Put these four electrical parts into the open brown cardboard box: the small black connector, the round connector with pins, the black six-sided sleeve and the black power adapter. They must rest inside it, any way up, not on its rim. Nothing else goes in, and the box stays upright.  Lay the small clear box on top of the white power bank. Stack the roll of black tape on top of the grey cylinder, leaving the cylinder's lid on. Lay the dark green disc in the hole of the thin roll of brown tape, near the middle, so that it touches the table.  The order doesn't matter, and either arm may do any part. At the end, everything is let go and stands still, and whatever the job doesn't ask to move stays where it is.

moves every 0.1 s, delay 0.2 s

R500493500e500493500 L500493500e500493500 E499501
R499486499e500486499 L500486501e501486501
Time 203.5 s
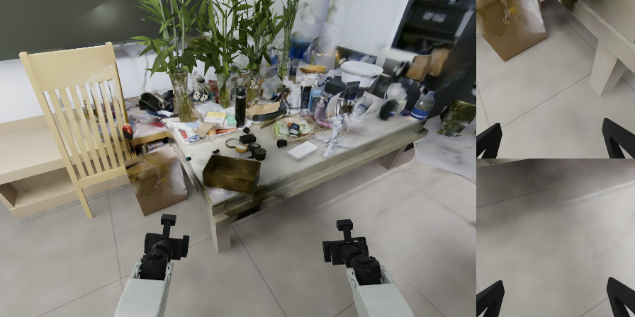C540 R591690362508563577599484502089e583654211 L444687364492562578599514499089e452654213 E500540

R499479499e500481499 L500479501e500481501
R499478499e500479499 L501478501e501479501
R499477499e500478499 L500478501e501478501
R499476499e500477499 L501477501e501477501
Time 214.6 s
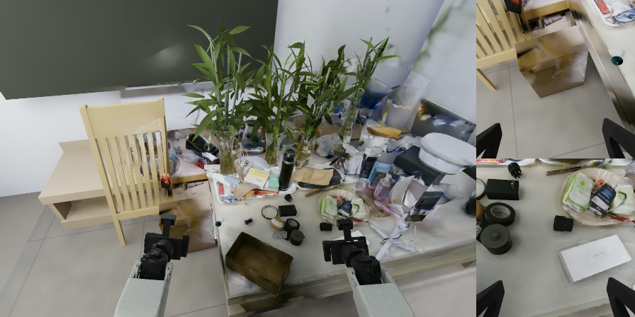C540 R589684362508563578599484503089e582651211 L442682362492562578599514500089e451651211 E500540

L500498500 B519492508
L500497501 B519492508
L500498500 B519493508
B518493509
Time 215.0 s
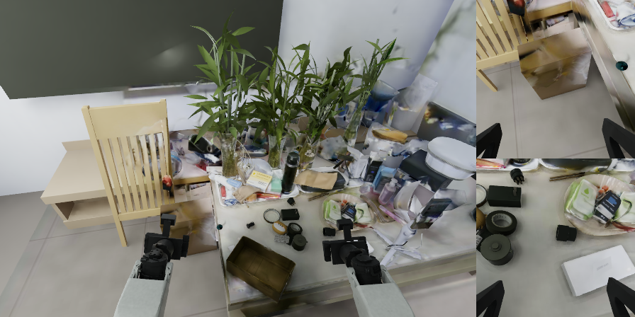C539 R586690364508563578599484503089e579656213 L439687364492562578599514499089e448657213 E500540

B518493509
L500498500 B518493508
L500498500 B518492508
L500498500 B518492508
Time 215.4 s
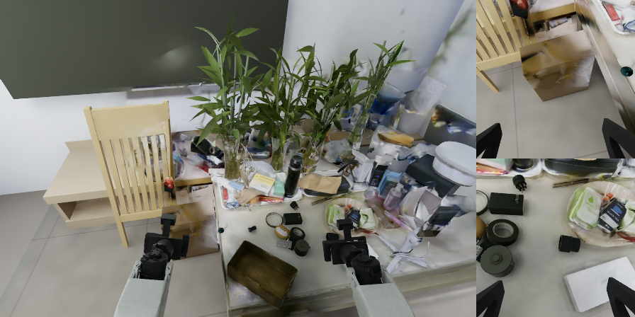C540 R590689364508563578599484503089e583655214 L444686365492562578599514499089e452655214 E500540

L500498500 B518492508
L500498500 B518492508
L500498500 B518493508
L500498501 B518493508
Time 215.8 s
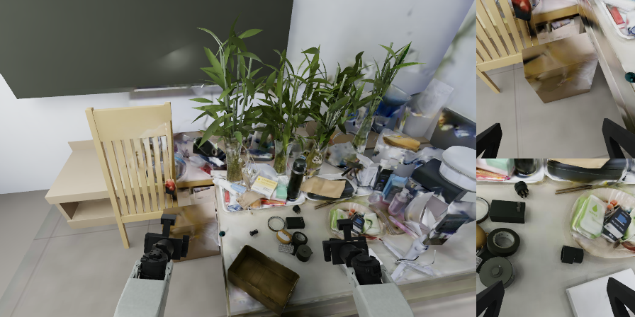C541 R588689361508563578599484502089e580656211 L441687363492562578599514499089e449656212 E500540

L500498500 B518493509
B518493508
B519493508
L500498501 B519493508
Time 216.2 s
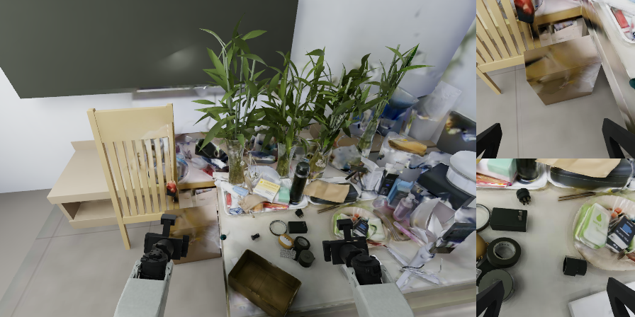C540 R591688364508563578599484503089e584654214 L444685365492562578599514500089e453654214 E500540

L500498501 B519493508
B519493509
B518493508
L500498500 B518494508
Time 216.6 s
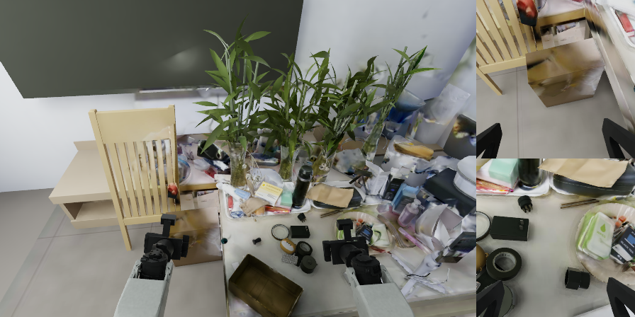C541 R587694365508563578599484503089e580660214 L441691366492562578599514499089e449660215 E500540

L500498500 B518494508
B519494508
B519494509
L500498500 B519494508
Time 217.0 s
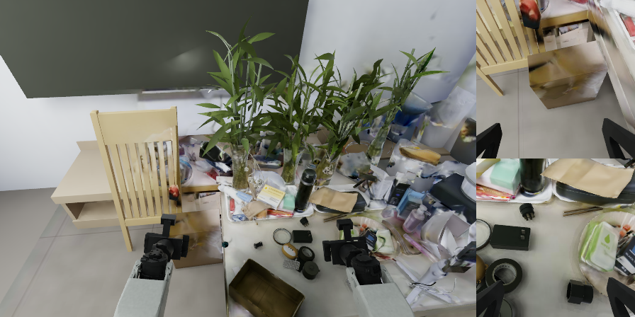C541 R589689361508563578599484502089e581655210 L443686363492562578599514498089e450655212 E500540

L500498500 B519495508
L500498500 B519495508
L500498500 B519495508
L500498500 B519495509
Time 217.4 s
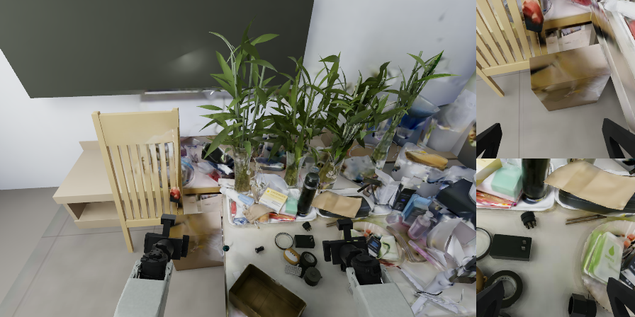C540 R585692361508563578599484503089e577658210 L438689362492562578599514499089e446658211 E500540

B519495509
L500498500 B519495508
L500498500 B519495508
B519495508
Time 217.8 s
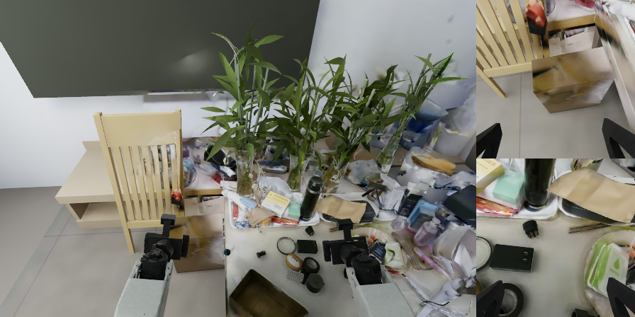C541 R588692360508563578599484503089e581658209 L442689361492562578599514499089e450658210 E500540

L500498500 B519495508
L500498500 B519495508
B519495508
B519495508
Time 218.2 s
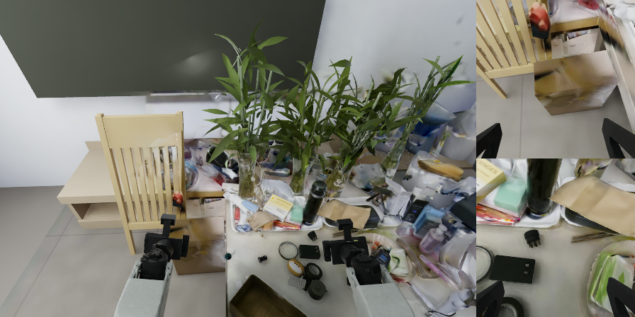C540 R590688363508563578599484502089e582654212 L444685364492562578599514499089e451654213 E500540

B519495508
B520495509
B520495508
B520495508
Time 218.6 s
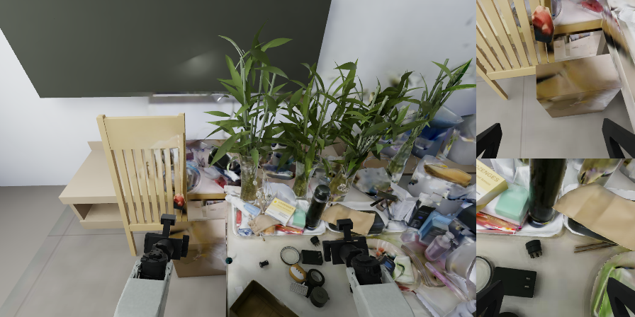C540 R586691366509563578599484502089e577657215 L440688368493562578599514498089e446657217 E500540

B519495508
B519495508
B519495508
B519495508
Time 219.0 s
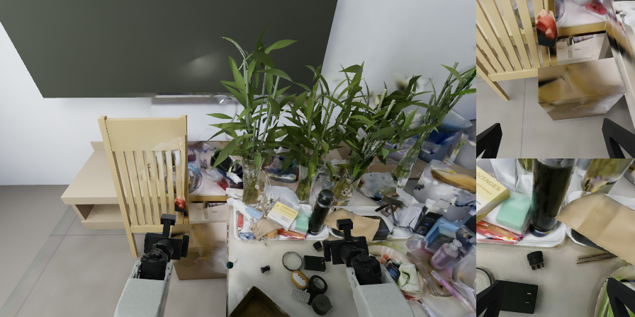C541 R588691363508563578599484502089e581657212 L442688364492562578599514499089e450657213 E500540

B519495508
B519495509
B519495509
B515496506
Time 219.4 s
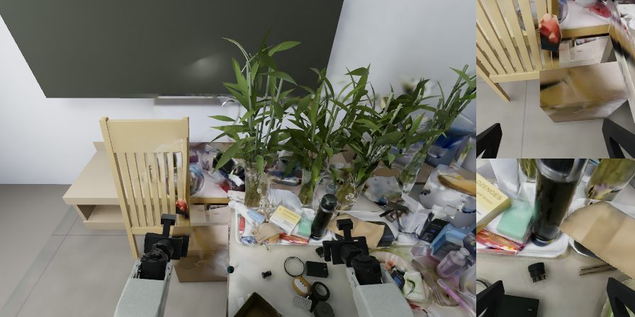C540 R589690365508563578599484503089e582656214 L442687366492562578599514499089e451656214 E500540

B510498503
B506499501
L500498500
hold
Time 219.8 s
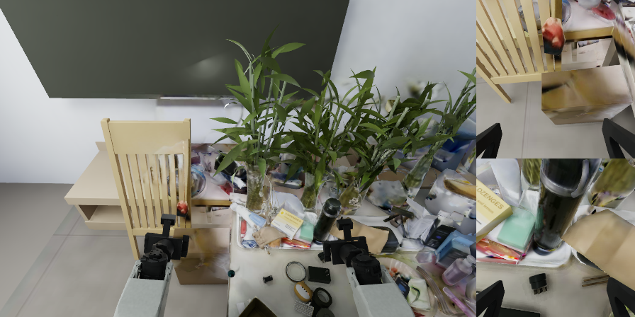C540 R590690360509563577599484502089e581656209 L443687362493562578599514498089e449656211 E500540

hold
hold
E471616
E471616
L500498500 E486568
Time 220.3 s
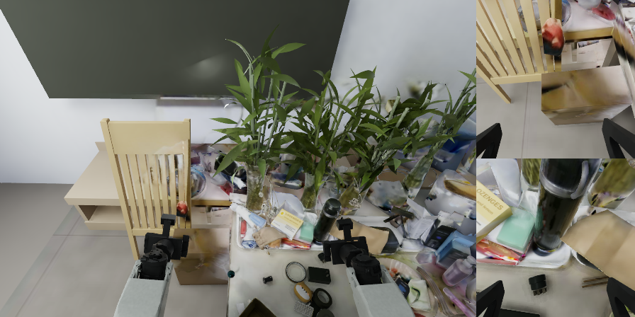C540 R591689359509563578599484502089e583656208 L445687361493562578599514498089e452656210 E499546

E499515
hold
L500498500
R497498498499493498500
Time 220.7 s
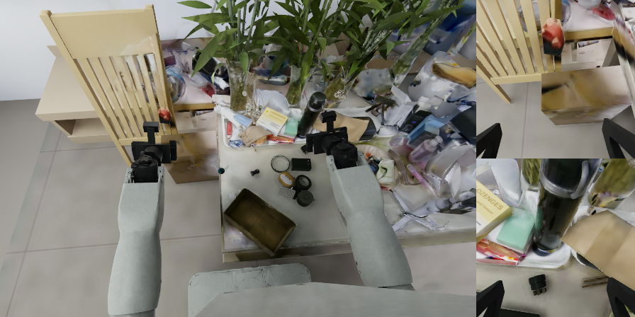C564 R573685367500563578598484513089e584651216 L428682355485562577599514508089e449652205 E494563

R494497495498485496500
R496495493497477492500
R500495492497474490500 L500498500
R498495491496470489500e572475516
R494495490496467488500e574469523 L500498500
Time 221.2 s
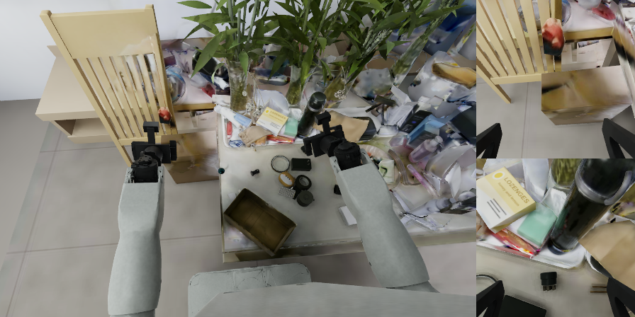C564 R570685365486566574591480536089e595648218 L428682355485562577599514508089e449652205 E494563

R492493490496464488500e573464529
R493491491496462487500e571459536
R495492489495459486500e567456541
R495492489495458485500e560455545
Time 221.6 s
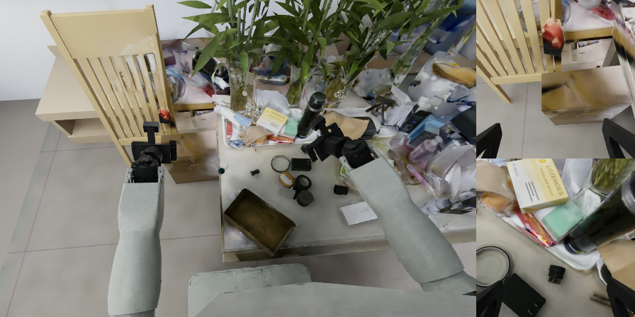C564 R564685361468571563572475565089e614640224 L428682355485562577599514508089e449652205 E494563

R497492489495458485500e551455547 L500498500
R499492490495459485500e541458548 L500498500
R501490494496462486500e529463546 L500498500
R501489497497465488500e517470543
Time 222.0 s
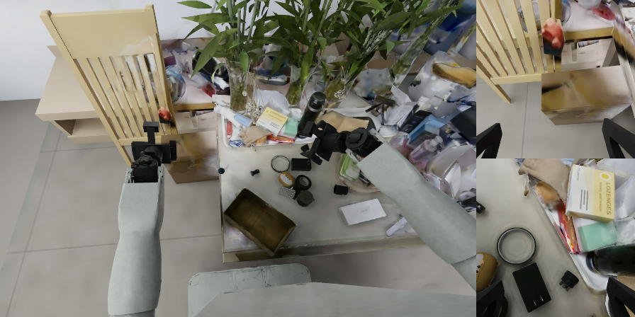C564 R558684354453581535524473593089e630628238 L428682355485562577599514508089e449652205 E494563

R498489498497467489500e508476540 L500498500
R496490498497469490500 L500498500
R492489499498470491500 L500498500
R492489499498471491500 L500498500
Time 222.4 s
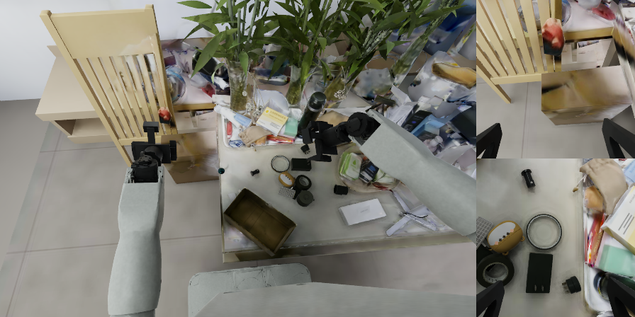C564 R556683350455589508476480595089e634620252 L428682355485562577599514508089e449652205 E494563

R491490499498472492500 L500498500
R489491498498472493500 L501498501
R488492498497474493500 L500498500
R489492498497476493500
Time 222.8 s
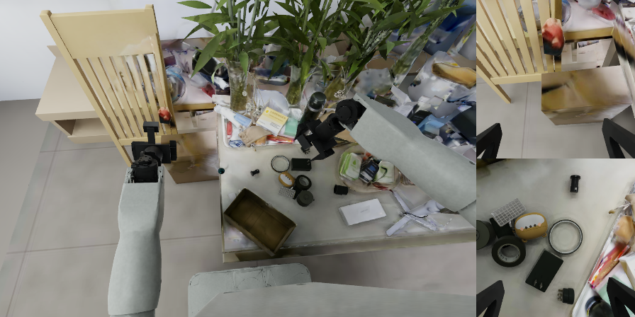C564 R554682347466593489441488580089e631617262 L428682355485562577599514508089e449652205 E494563

R490492500499481495500
R492493500499485496500 L500498500
R496496500499489497500 L500498500
R497497500499491498500e499486515
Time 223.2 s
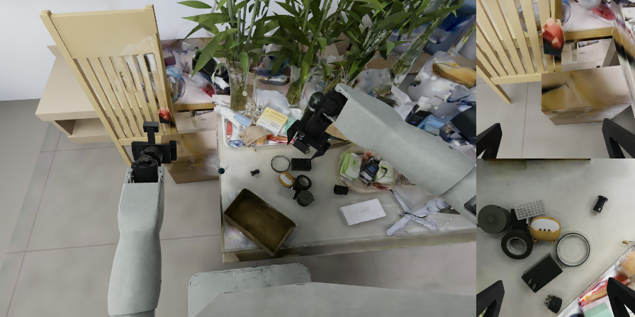C564 R550680345479595477420497560089e626616270 L428682355485562577599514508089e449652205 E494563

R497497500499493498500e502484515 L500498500
R500493504500495498500 L500498501
R503493508 L501498501
R502496504
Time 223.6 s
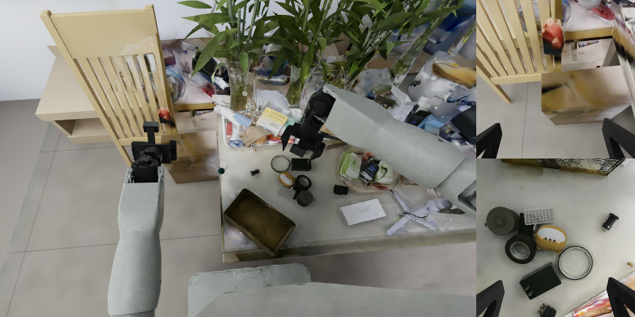C564 R548680344484595473413500550089e624614275 L428682355485562577599514508089e449652205 E494563

R502498501
R502498501
R501499500
hold
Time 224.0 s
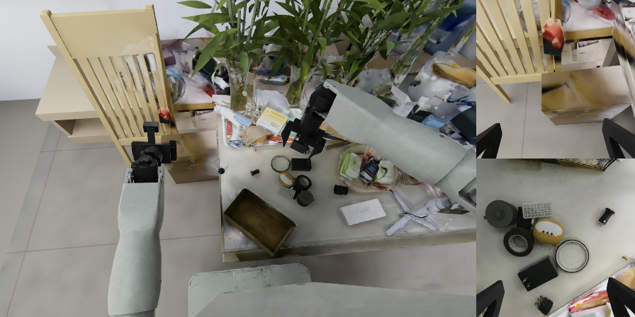C564 R548680345484595473413500550089e623614276 L428682355485562577599514508089e449652205 E494563

L500498500
L500498500
L500498500
R500498500
R500498500
R500498500 L500498500
R500498500
R489507500502505498494 L500498500
R479517499505511496493
R461529496507517494483
R448539491507520492487e467521501 L500498500
R441542490507522493481e459524501
R443538493508522493487
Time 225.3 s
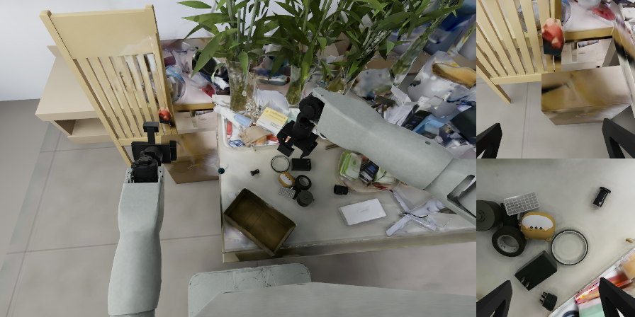C564 R539690346491599487428503570069e617619275 L428682355485562577599514508089e449652205 E494563

R452534496508520493484
R458531496506518494491
R471528495503510497495 L500498500
R484526495501503500500
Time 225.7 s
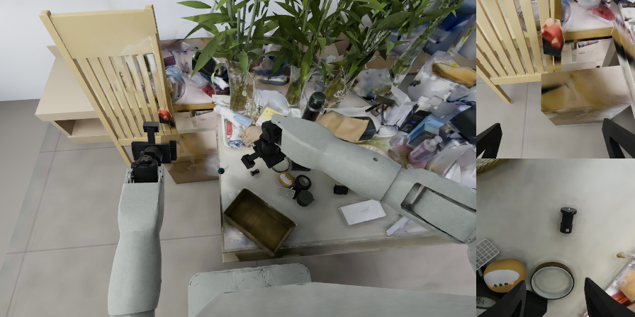C564 R519707345500600500454500589046e601628275 L428682355485562577599514508089e449652205 E494563

R494521497
R502518499
R500512500
R499509500 L500498500
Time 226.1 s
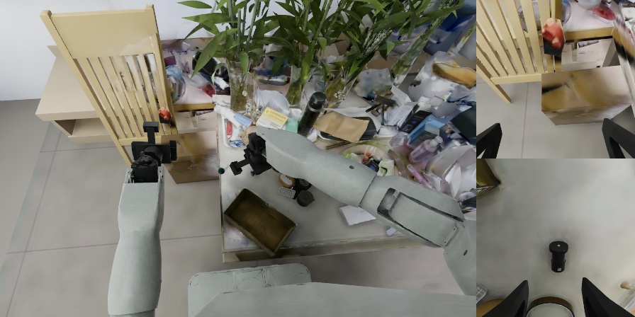C564 R517715344500600500455500589046e594631274 L428682355485562577599514508089e449652205 E494563

R496504498
R496500498 L500498500
R498499499
R498498500
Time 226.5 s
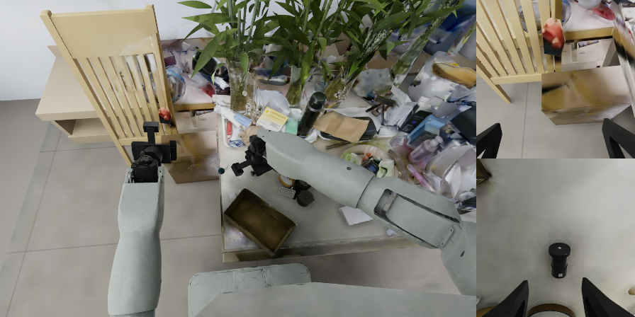C564 R517717344500600500455500589046e593632273 L428682355485562577599514508089e449652205 E494563

R498498499
R498498499
L499498500
L499498500
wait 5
R499506502
R497513504
R497515502 L500498500
R497512499
R499510498
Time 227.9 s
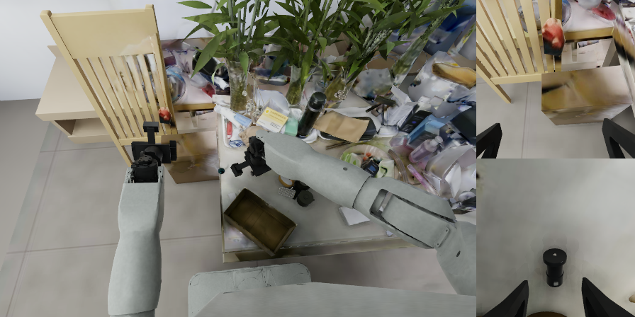C564 R516722345500600501456499590046e591632273 L428682355485562577599514508089e449652205 E494563

R501509498
R501505499499499499495
R500501499500499499495
R499498500500500500490
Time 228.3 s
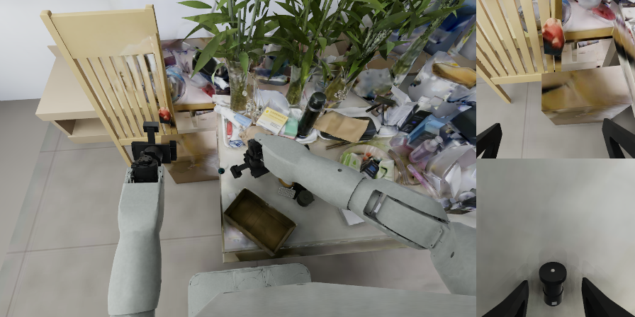C564 R516726345500600500455500589043e588633273 L428682355485562577599514508089e449652205 E494563

R500497500500500500490 L500498500
R501497501500500500490
R501498501500500500490
R501498501500500500490
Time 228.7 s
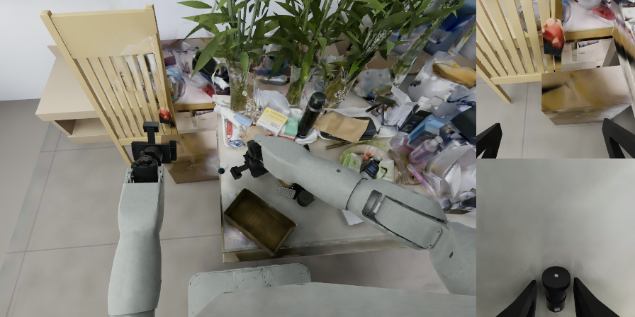C564 R516726345501600500455500589029e588633273 L428682355485562577599514508089e449652205 E494563

R501498500500500500490 L500498500
R500498500500500500490
R500498500500500500490 L500498500
R500498500500500500495
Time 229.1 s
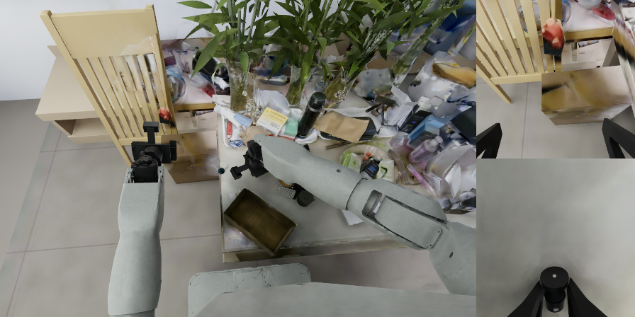C564 R516726345501600500455500589020e588633273 L428682355485562577599514508089e449652205 E494563

R501498500500500500495 L500498500
R500486500500500500495 L500498500
R500474500500500500505 L500498500
R500467501 L500498500
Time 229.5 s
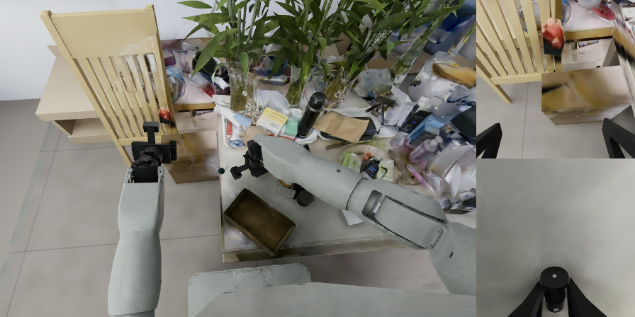C564 R515725344500600500454500589020e589633273 L428682355485562577599514508089e449652205 E494563

R503466503 L500498500
R503477505 L500498500
R502490504 L500498500
R502498501 L500498501
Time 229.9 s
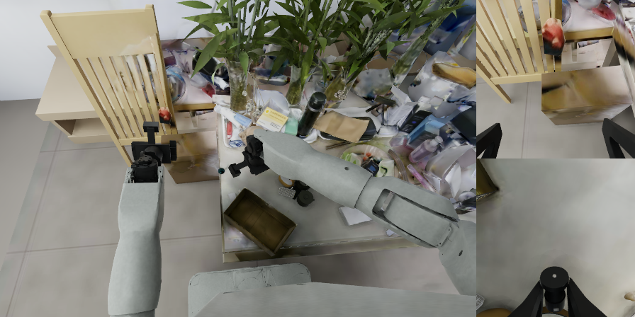C564 R515714344500600500454500589020e593631274 L428682355485562577599514508089e449652205 E494563

R501498500 L500498500
R501498501
R501498501
R501498500 L500498501
L500498500
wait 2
L500498501
L500498501
hold
R499485495
R498471490499499500500
R494470468498491503500
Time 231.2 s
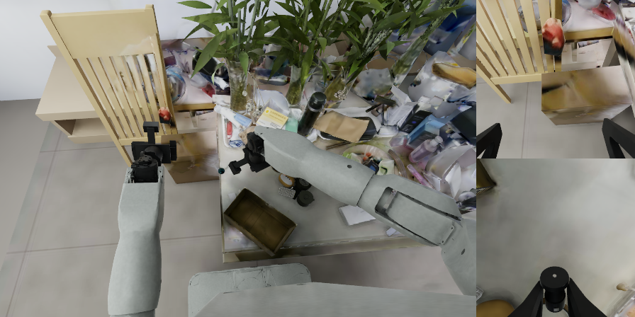C564 R515712344500600500455500589020e595630274 L428682355485562577599514508089e449652205 E494563

R491476449496484506500
R491482437495482506500
R492489429494483505500 L500498500
R491490430494482505500 L500498500
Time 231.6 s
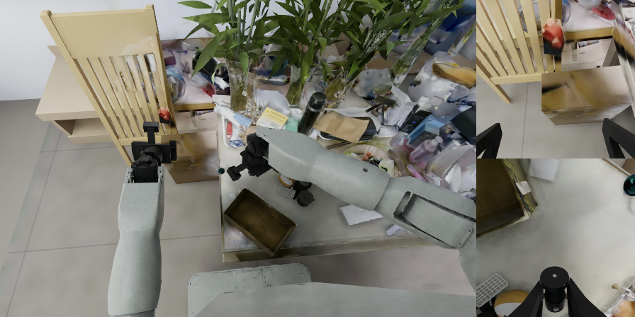C564 R511701328494600496440500580020e603629271 L428682355485562577599514508089e449652205 E494563

R490489433494481506500
R491510443495485505500
R493531451496488504500
R497545469497494502500
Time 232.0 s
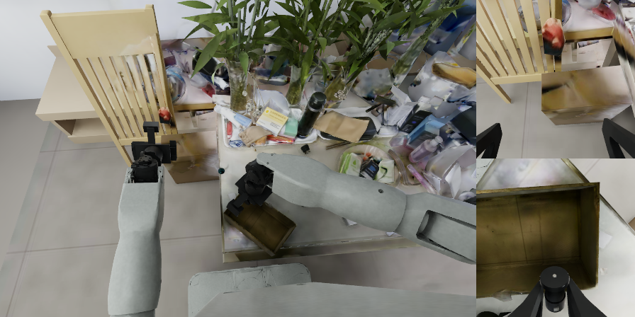C564 R507701300489598486421500562020e609631263 L428682355485562577599514508089e449652205 E494563

R499545485
R497535497
R496525500
R496518499
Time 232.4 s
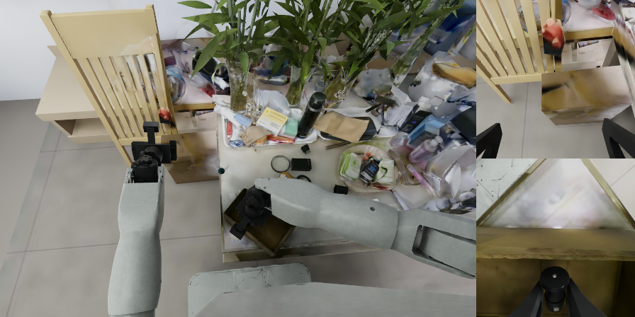C564 R508718294489598483420502559020e608634259 L428682355485562577599514508089e449652205 E494563

R496514498
R497508497500499500514
R497502496500499500509
R497499498500499500505
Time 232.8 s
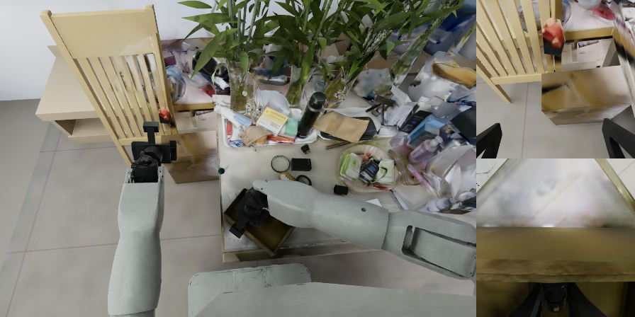C564 R507724295489598484420501560024e606635258 L428682355485562577599514508089e449652205 E494563

R497498499
R497498498
R497498498
R498498499
